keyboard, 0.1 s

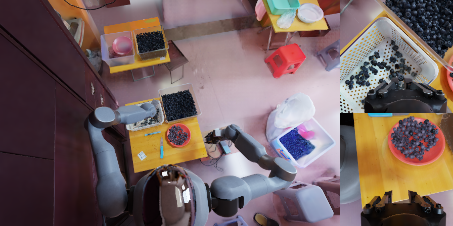R 266 1351 277, -42 91 1, 0 -1 100, 33. L -141 1317 459, 1 98 19, 85 9 -51, 14. Camera 1459, 0 94 35, 100 1 0

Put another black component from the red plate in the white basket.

L> a2 f9 w5 q2 x14
